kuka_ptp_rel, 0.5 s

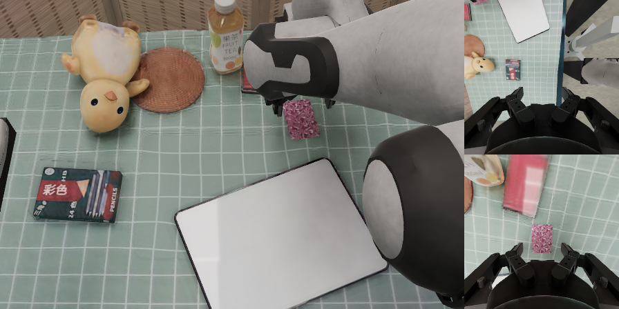R joints 6 42 2 -95 -3 137 -45, 675 -147 45, 0 0 -100, 18 -98 0, 85. L joints 0 -41 1 -154 0 113 45, 327 255 310, 0 -1 -100, -100 -1 0, 85. Camera 103 -13 867, 50 0 -87, -1 -100 0

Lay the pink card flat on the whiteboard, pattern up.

R: PTP_REL {A1 0.15, A2 1.84, A3 -0.06, A4 1.75, A5 -0.10, A6 0.13, A7 0.07}
R: GRIP(78.0)
